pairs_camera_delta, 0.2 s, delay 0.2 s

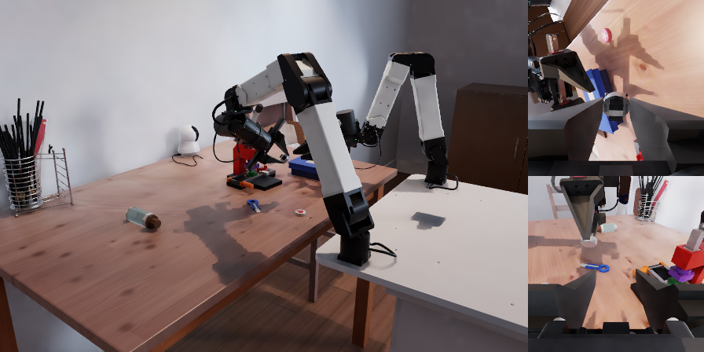R 109 -64 1357, -89 30 -33, -43 -34 84, 47. L 55 -52 1279, 65 44 62, -57 82 1, 24. Camera 502, 1 -94 -33

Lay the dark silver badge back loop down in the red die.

R: position x=-16 y=+4 z=-22 rotation rx=+2.0 ry=-6.6 rz=+2.5 grip=+1 | L: position x=-7 y=-13 z=+9 rotation rx=+7.7 ry=+0.2 rz=-6.8 grip=-24
